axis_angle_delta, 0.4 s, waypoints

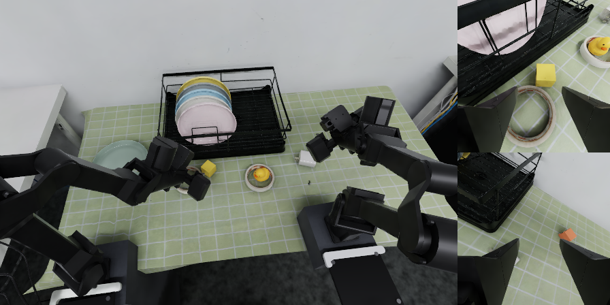R 266 -356 134, 75 1 -66, 30 -90 32, 55. L 245 47 64, 47 -53 -71, -73 -68 2, 59. Camera -125 2 711, 54 -9 -84, -17 -98 -1

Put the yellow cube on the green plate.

right position: 0.9 -9.2 -3.5; rotation: 0.50 0.50 -0.71 18.5; gripper: 5.9
left position: -0.3 -1.3 -0.1; rotation: 0.15 -0.56 -0.82 2.9; gripper: 5.9
